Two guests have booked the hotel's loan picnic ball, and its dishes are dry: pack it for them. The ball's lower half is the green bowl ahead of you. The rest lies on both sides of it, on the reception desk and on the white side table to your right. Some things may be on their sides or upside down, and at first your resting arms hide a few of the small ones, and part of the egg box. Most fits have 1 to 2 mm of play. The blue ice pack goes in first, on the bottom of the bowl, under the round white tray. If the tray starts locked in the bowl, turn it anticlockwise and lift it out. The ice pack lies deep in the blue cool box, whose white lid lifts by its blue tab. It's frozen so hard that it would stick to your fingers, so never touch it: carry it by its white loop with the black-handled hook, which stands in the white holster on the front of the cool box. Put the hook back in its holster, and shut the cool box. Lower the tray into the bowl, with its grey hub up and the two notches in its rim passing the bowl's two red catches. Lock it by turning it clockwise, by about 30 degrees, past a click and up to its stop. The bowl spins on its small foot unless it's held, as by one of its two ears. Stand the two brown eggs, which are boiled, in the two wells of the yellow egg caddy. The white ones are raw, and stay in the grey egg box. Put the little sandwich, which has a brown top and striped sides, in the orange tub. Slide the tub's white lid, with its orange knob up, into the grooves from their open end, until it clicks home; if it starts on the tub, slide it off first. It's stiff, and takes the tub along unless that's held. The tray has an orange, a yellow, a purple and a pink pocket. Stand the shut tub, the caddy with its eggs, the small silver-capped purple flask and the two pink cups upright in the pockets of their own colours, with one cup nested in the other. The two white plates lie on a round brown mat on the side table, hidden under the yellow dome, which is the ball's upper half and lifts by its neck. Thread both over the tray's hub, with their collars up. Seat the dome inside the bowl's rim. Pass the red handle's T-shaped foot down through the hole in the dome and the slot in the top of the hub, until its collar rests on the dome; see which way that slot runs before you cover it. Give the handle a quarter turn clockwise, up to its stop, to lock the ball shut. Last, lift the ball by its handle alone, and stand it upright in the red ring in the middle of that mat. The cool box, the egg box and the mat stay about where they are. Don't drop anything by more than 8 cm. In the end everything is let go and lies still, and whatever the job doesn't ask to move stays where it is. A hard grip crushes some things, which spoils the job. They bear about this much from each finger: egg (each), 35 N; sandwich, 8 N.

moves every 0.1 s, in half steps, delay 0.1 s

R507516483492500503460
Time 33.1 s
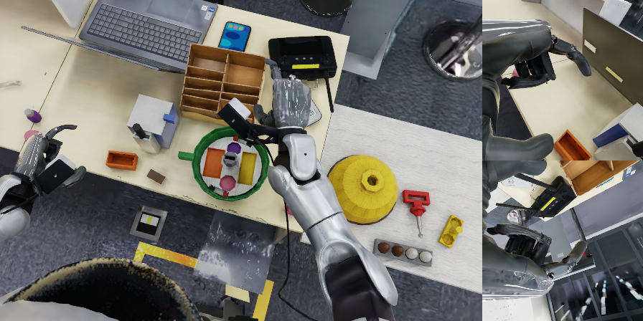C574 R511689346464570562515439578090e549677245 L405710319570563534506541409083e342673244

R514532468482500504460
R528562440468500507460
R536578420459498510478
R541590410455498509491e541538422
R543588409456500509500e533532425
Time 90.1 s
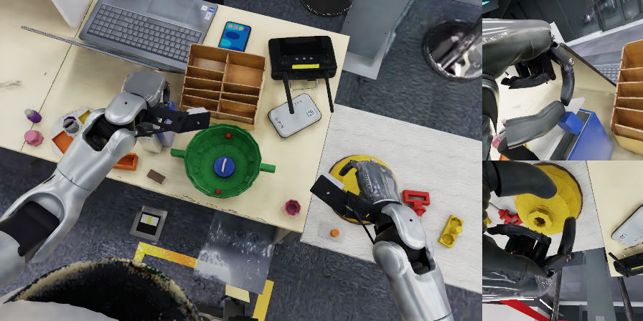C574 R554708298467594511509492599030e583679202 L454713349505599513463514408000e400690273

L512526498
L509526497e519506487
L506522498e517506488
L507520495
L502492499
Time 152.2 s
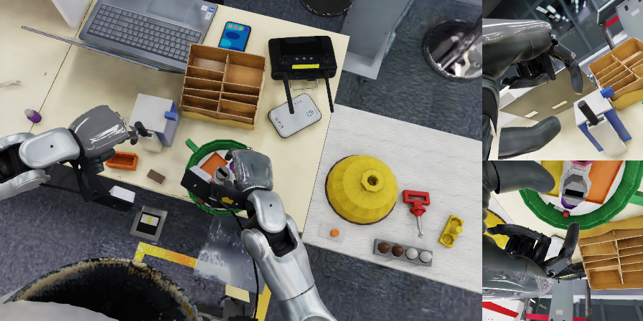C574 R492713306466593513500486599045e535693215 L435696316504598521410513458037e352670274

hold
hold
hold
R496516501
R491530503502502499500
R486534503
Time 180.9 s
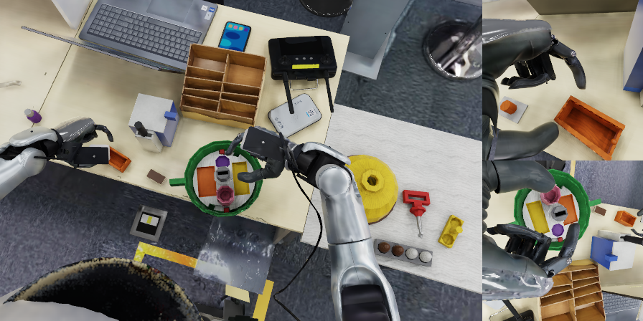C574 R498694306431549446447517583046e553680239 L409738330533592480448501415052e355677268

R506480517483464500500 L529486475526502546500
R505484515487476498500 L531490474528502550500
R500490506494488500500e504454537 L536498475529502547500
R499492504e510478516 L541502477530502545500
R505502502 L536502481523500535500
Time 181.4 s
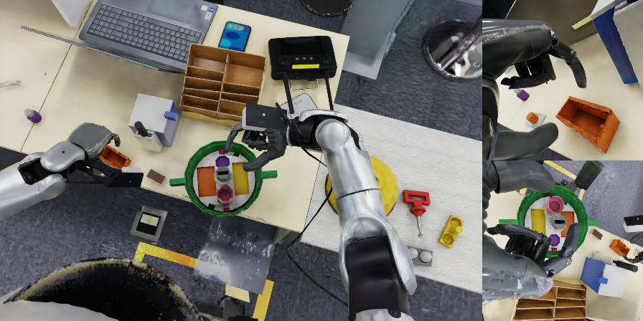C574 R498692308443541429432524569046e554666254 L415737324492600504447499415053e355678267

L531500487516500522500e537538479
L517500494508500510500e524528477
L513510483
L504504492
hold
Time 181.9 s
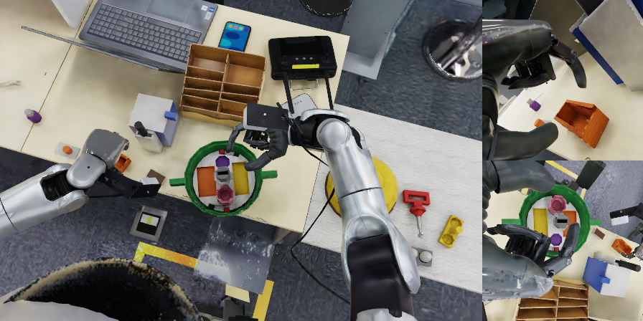C574 R499692309443542429432524569046e555665254 L420738322478597513447500415053e361683264

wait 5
L497518503500502500500
L491536505
L489542504
L492536503e519522474
L496520501e515520476
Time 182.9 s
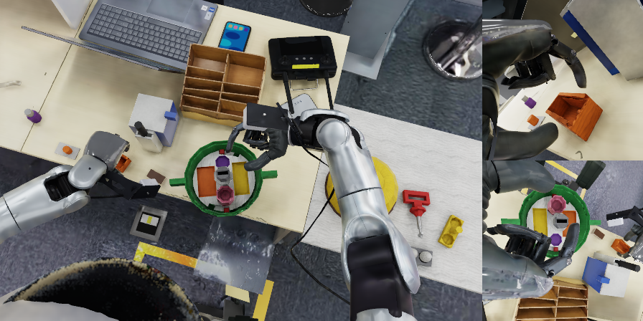C574 R498692309443542429432524569046e555665254 L418743325478596515447501415053e362685264

L502516487
L500506494
hold
hold
hold
L498502501500502500460
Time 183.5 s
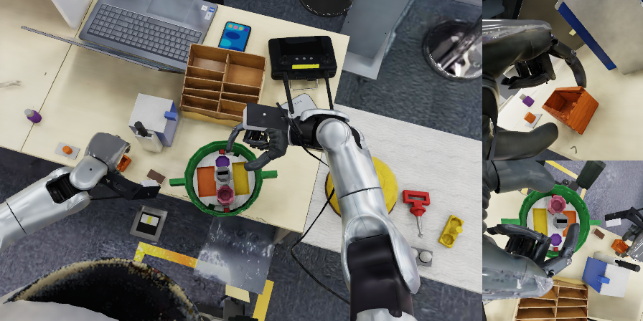C574 R498692309443542429432524569046e555665254 L418745323478597513447500415053e364687261

L500500500500502500460
L498500501500500500466
L498500501500500500465
L498500501500500500465
hold
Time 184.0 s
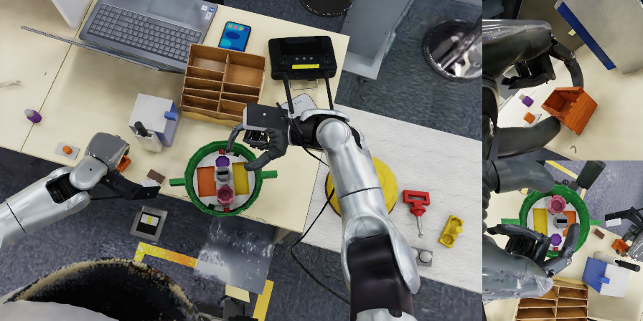C574 R498692309443542429432524569046e555665254 L418745323478597513446500416039e363686261

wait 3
L502484499
L502468499
L507460495504506499490
L511462490504512499490e494504477
L527466469508524497490e492506471
L547474446506534494490
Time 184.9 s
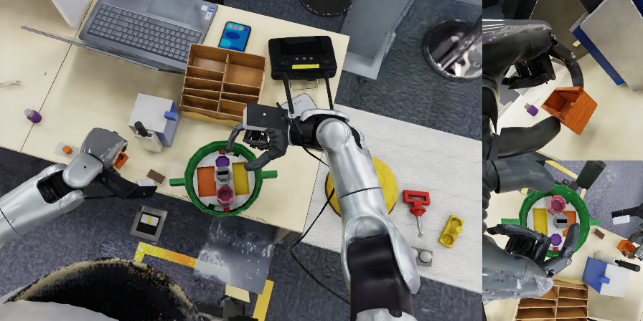C574 R498692309443542429432524569046e555665254 L421736321480596519439503421039e360685260

L558466435510546492490
L559454439514552493490
L562452434514556493490
L561448439516554492490
L564448446516554490490
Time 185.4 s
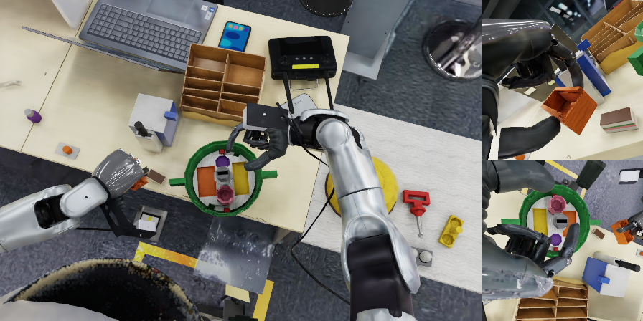C574 R498692309443542429432524569046e555665254 L436728305497595532412513454039e357683259

L568448453516554490490
L574446468518554490490
L579444477518554490490e528484569
L584442492518554490490e541482581
L587434512521554488490
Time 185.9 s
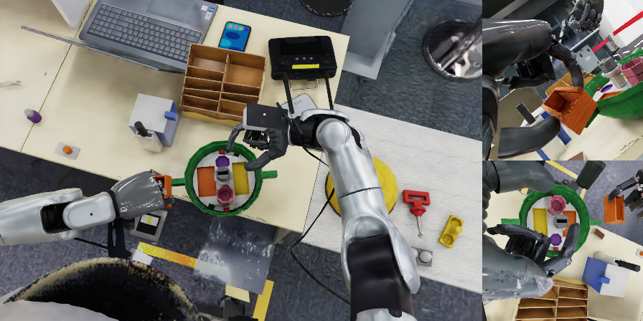C574 R498692309443542429432524569046e555665254 L453717292522590538403523504039e360680269

L591438513519554487490
L594442508517554488490
L594442508518554490490
L595442505518554490490
L578450505513542489490
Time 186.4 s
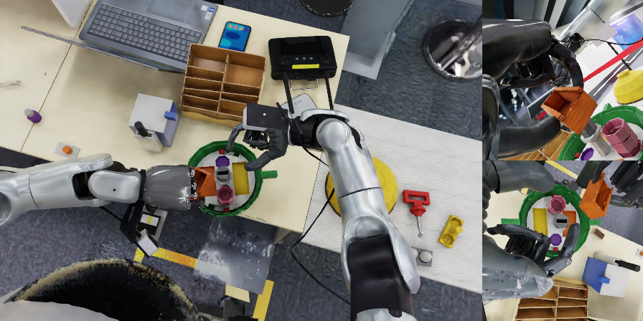C574 R498692309443542429432524569046e555665254 L476704293549581531422526557039e376677285

L558460503510530492490e559470543
L532480500505516496490e531478527
L515484507505504496490
L505494502
L502496499
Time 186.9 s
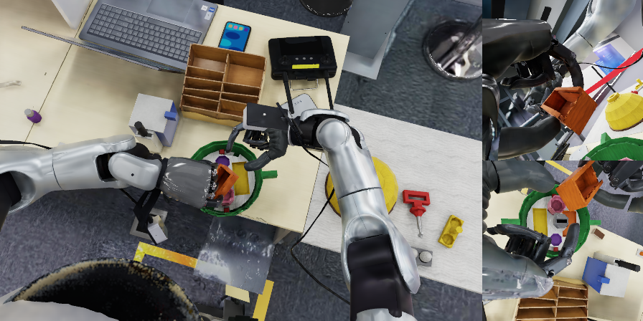C574 R498692309443542429432524569046e555666254 L483700294556578528431525567039e385673292

L502496499
L502496499
L502496499
L502496499
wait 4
R492508490
R485516480
R477526470
R476528466501498502500
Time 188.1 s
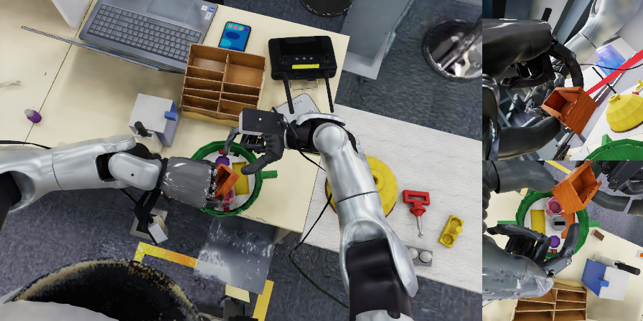C574 R496694306444543429432524569046e554668251 L483699294556578528431526568039e385673292

R478524467
R482518472
R490510484e509508490
R498504494e510498499
R504502501
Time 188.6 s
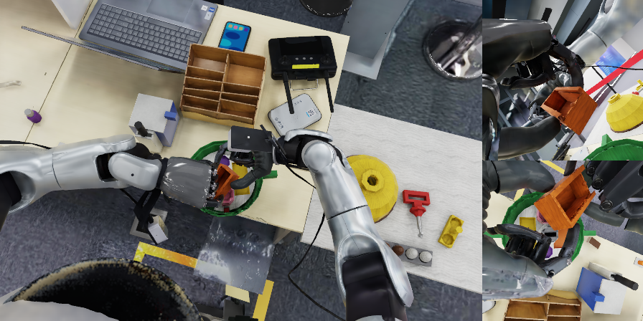C574 R491698300444542429431523568046e554673248 L483699294556578528431526568039e385673292

hold
R502500499500500500460
R502500499500500500460
R500500500500500500465
R500500500500500500465
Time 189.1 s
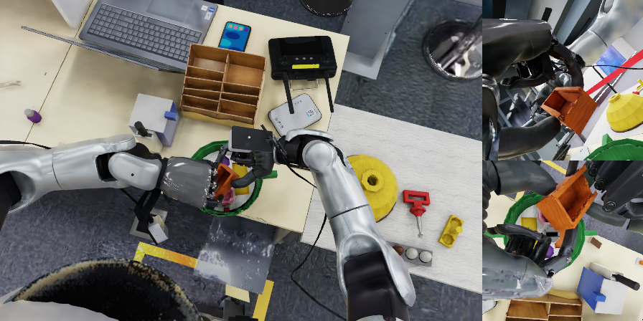C574 R492698301444542429431523568039e555673248 L483699294556578528431526567039e385673292

R500500500500500500465
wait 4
L499500498500500500520
L499500498500500500520
L499498498500500500515
L496498501501500502505
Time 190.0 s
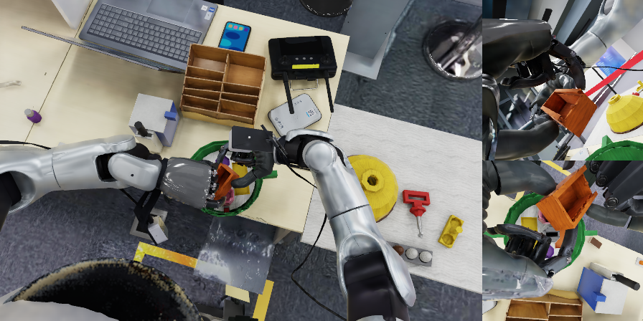C574 R492698301444542429431523568039e555673248 L483699293556578528431526568050e385673292

L484482495
L471466491
L466464493
L466468495
L465488502499496504508
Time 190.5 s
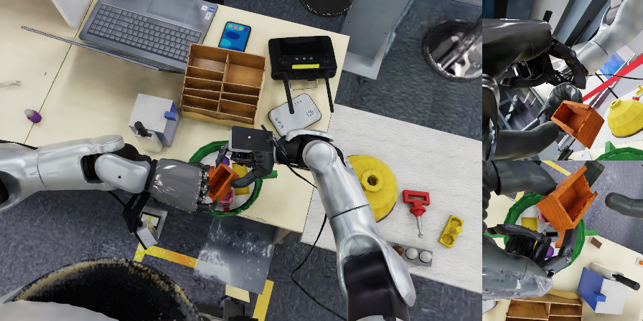C574 R492698301444542429431523568039e555673248 L479692290557578527432526568050e380671292

L462506511498494507508
L448536522498490513505
L436556530498488518500
L419574536497488522500
L409584542495486523500
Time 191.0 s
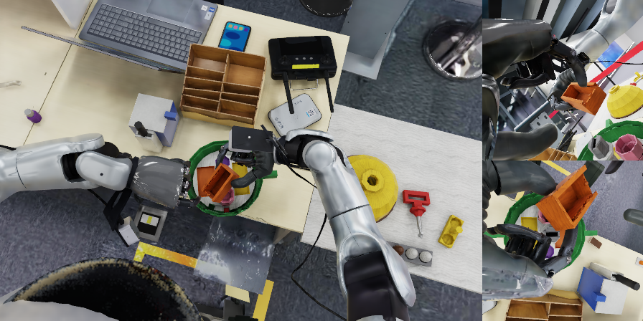C574 R492698301444542429431523568039e555673248 L466699295546584529425519564056e370669290

L406588545494484525500
L405588543494484525500
L407588543496484525500
L407590543496484525500
L427596540496488520500
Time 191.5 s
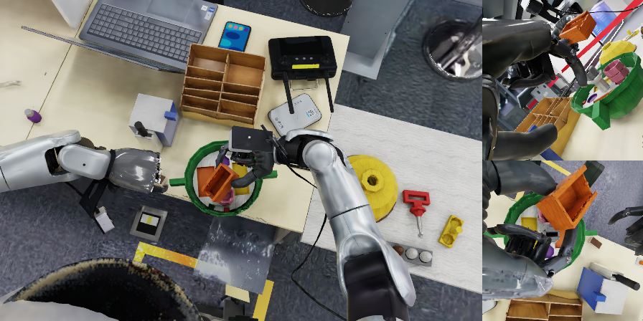C574 R492698301444542429431523568039e555673248 L446718305527591530416507554056e363668286

L446604540498490518500
L479586526497494510500
L503564516
L508534506
L506514498
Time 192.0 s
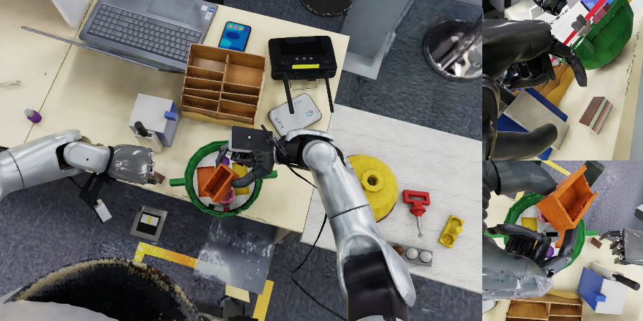C574 R492698301444542429431523568039e555673248 L437738313517594530413500549056e367672285

L501504497
L497504499
L497504499
L497504499
hold
hold
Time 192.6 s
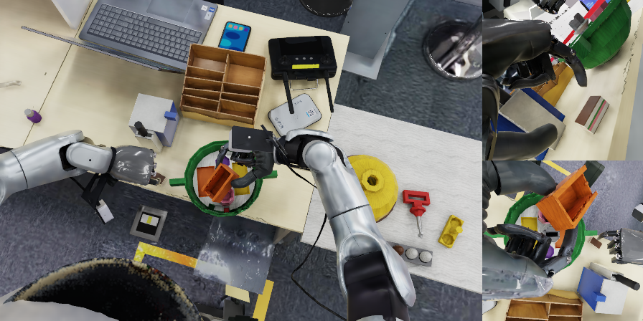C574 R492698301444542429431523568039e555673248 L438739313517594530413500549056e369674285

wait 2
L510512499
L522522497
L528528497
L525530500
L518528502
L512524504
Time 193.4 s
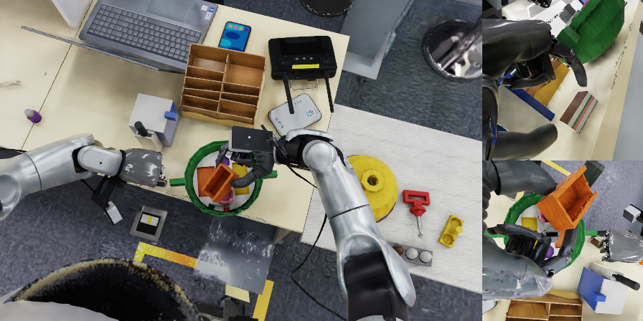C574 R492698301444542429431523568039e555673248 L442746313516594530413500549056e375676285

L507514502
L504504501
hold
hold
hold
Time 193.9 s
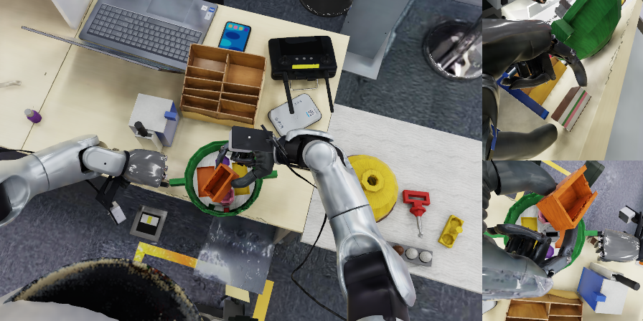C574 R492698301444542429431523568039e555673248 L442748314516594530413500549056e378678285

L502498499500498500491
L502498499500498500491
hold
hold
hold
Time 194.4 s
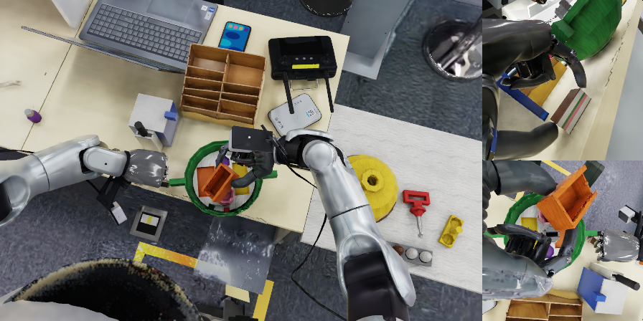C574 R492698301444542429431523568039e555673248 L443748313516594530413500549052e377678285

hold
L500500500500500500493
L500500500500500500493
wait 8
L495490504
L491480505
